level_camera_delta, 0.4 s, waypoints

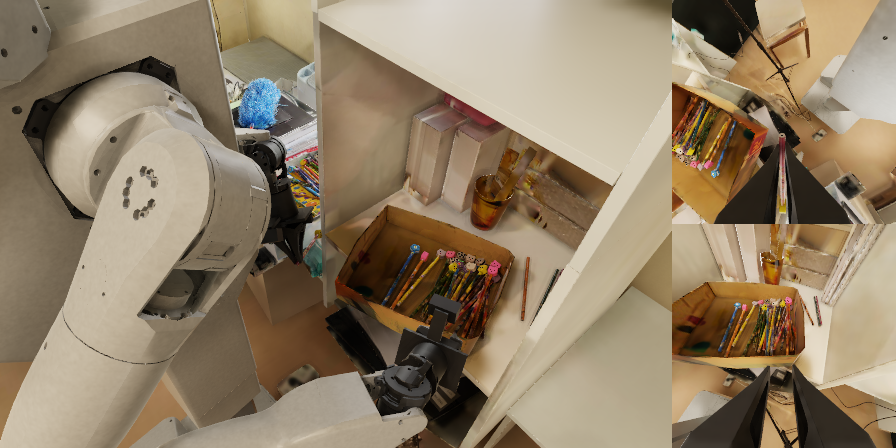R 184 711 397, 47 50 73, 86 -9 -50, 26. L -77 719 576, 25 86 -44, -95 31 7, 6. Camera 1053, 0 73 68, 100 0 0

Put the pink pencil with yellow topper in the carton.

R500500500500500500501 L567481487519510488494
